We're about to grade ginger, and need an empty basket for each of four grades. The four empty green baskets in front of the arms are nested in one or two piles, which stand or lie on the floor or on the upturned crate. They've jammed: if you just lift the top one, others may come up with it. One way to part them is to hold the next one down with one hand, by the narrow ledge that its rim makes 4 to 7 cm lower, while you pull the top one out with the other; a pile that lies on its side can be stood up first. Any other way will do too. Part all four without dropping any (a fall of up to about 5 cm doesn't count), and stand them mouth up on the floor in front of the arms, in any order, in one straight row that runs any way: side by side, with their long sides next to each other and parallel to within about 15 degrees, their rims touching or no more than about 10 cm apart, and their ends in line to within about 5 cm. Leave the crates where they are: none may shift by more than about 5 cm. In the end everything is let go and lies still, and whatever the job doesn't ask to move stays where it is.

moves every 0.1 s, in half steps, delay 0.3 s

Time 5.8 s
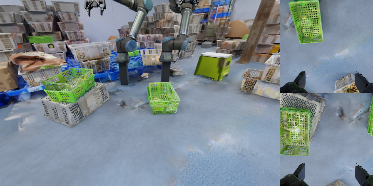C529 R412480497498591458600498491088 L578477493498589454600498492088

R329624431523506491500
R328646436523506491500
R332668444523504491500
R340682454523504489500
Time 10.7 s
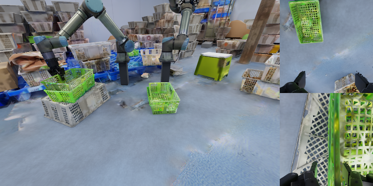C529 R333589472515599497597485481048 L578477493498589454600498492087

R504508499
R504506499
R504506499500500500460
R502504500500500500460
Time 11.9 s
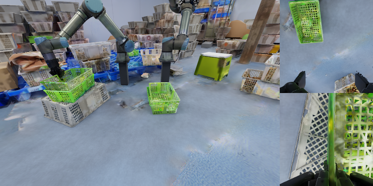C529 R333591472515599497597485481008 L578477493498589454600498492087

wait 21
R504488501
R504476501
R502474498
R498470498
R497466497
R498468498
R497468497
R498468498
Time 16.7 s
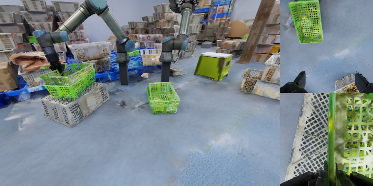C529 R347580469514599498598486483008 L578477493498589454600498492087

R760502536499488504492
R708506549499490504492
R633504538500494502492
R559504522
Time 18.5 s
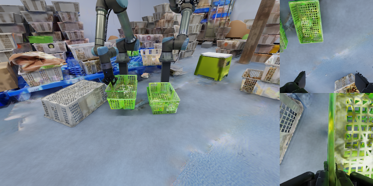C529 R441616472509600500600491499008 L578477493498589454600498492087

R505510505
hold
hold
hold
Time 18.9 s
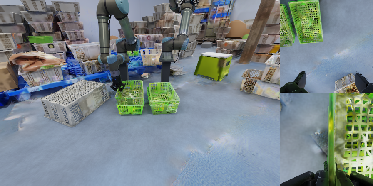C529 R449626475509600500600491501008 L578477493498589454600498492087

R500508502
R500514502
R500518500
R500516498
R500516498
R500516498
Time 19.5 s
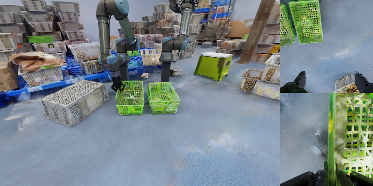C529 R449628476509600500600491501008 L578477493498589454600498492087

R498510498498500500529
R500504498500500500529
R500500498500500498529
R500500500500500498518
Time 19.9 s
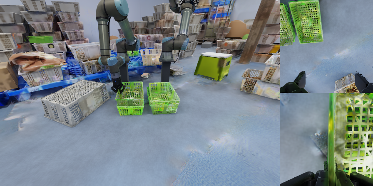C529 R449630476509600500600491501008 L578477493498589454600498492087

R500500498498500500505
hold
hold
hold
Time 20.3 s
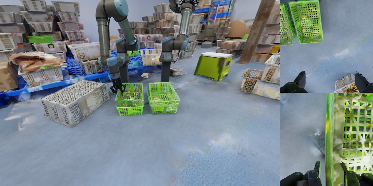C529 R449630476510600500600490501037 L578477493498589454600498492087

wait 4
R498488500
R498476500
R496472499
R496470499
R496470499
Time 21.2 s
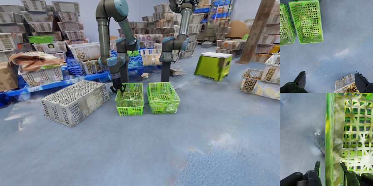C529 R449629476510600500600490501037 L578477493498589454600498492087

R496472499
R496472499
R496468499
R496470499
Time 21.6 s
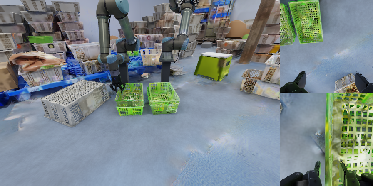C529 R449624476509600500600491501037 L578477493498589454600498492087

R496472499
R496470499
R496472499
R496472499
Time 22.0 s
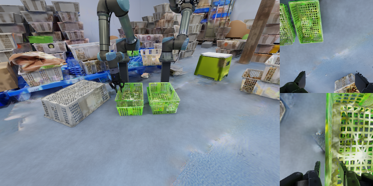C529 R448620476510600500600490501037 L578477493498589454600498492087

R498470500
R498470500
R498484500
R498494500
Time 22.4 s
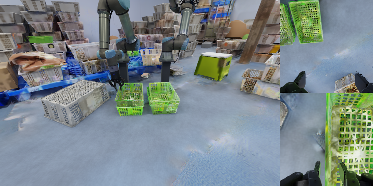C529 R448614476510600500600490501037 L578477493498589454600498492087

hold
hold
hold
hold
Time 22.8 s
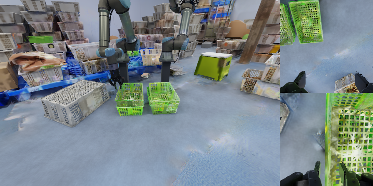C529 R448613476510600500600490501037 L578477493498589454600498492087

R499492496502502500500
R498478489506508501500
R499454477511518505500
R503430470515528507500
R506408466518534512500
R509392471519534515500
R509384477517534514500
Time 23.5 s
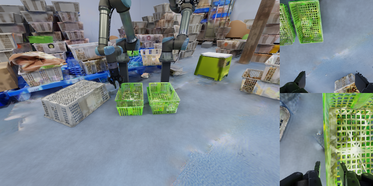C529 R448605472508600505599493490037 L578477493498589454600498492087

R511388486515530514500
R510406494511524513500
R509438498508514510500
R504472499503506505500
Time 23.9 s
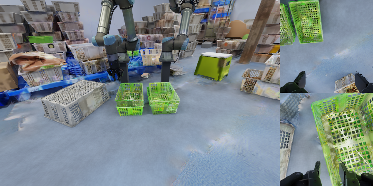C529 R449585468502599516595504468037 L578477493498589454600498492087

R502492498
hold
hold
hold
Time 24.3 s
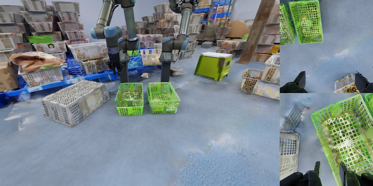C529 R450578468498598519592509463037 L578477493498589454600498492087

R500500498500502500500
R501502494500506498500
R503506488503512497500
R504514480507520497500
R506518475509526498500
R509522469511532496500
R512526466513536497500
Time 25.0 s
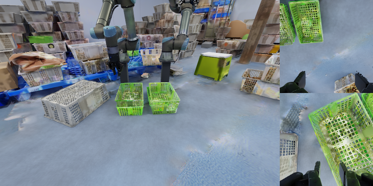C529 R451578466501598521590508457037 L578477493498589454600498492087

R511530461515542497500
R511532459517548498500
R512534458521552497500
R514538456525554499500
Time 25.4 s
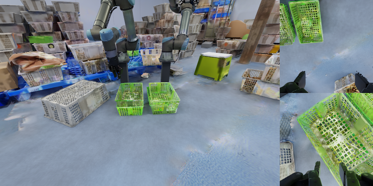C529 R453582459508596527578511439037 L578477493498589454600498492087

R515540454527556500500
R516544455528560502500
R516546455532562503500
R518548457536562506500
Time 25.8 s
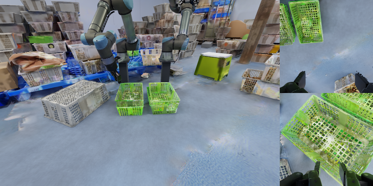C529 R455588451519591536554521418037 L578477493498589454600498492087

R518548459538562506500
R517550461539562509500
R517550463543560510500
R518550465544558512500
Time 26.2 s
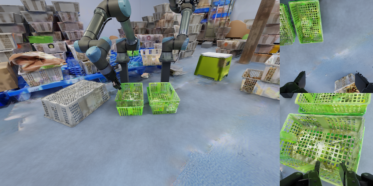C529 R459595442532584544518541410037 L578477493498589454600498492087

R518550467546558513500
R517550471546556513500
R516550475546554513500
R517548479546550515500
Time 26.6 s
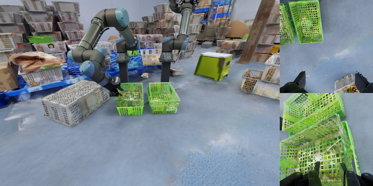C529 R462603435545573551481564425037 L578477493498589454600498492087

R517546481546546515500
R514544485546542515500
R513540489542538512500
R512538491541534511500
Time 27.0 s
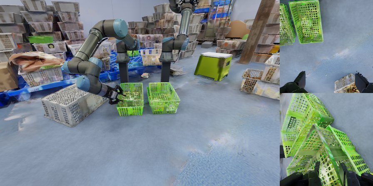C529 R465611431556562555455578457037 L578477493498589454600498492087

R512534492537530510500
R510532494535528510500
R509526496529522509500
R507522497523518507500
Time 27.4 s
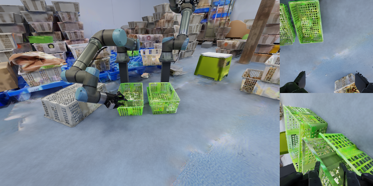C529 R468617428564553556443581490037 L578477493498589454600498492087

R504518499517512506500
R502514500510508502500
R500510502504504499500
R500506502
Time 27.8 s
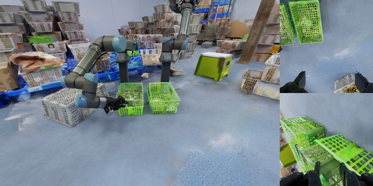C529 R469621427568547556438578509037 L578477493498589454600498492087

R499506504
R500504502
R500504502
R500504502
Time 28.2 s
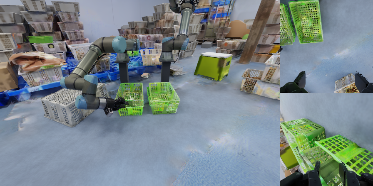C529 R469621427569546555439578511037 L578477493498589454600498492087

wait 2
L497502495
L484506482502506498500
L466512460505514497500
L446522439508524494500
L430532419510530492500
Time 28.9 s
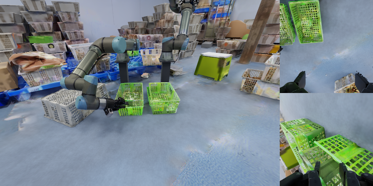C529 R469622427569546555439578512037 L577478492498589454600498492087

L411546404512536492500
L398562391514540493500
L382580385514546491500
L373600381514550491500
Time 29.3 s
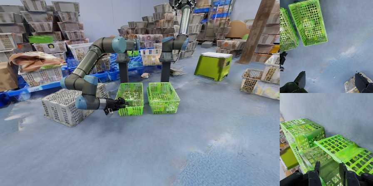C529 R469622427569546555439578512037 L565483478494592460596495474087

L363622381516554493500
L358646384516556493500
L354666391515556495500
L355684406515556495500
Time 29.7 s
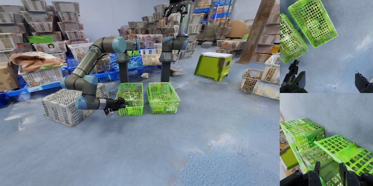C529 R469622427569546555439578512037 L542501456488595472583494445087

L358698419517556498500
L365710437516556500500
L375718453514554501500
L389718473512552503500
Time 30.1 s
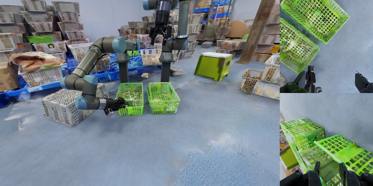C529 R469622427569546555439578512037 L516534438484598487558499419087

L402714488512548503500
L418702502511544505500
L430684511511538505500
L445660516509532504500
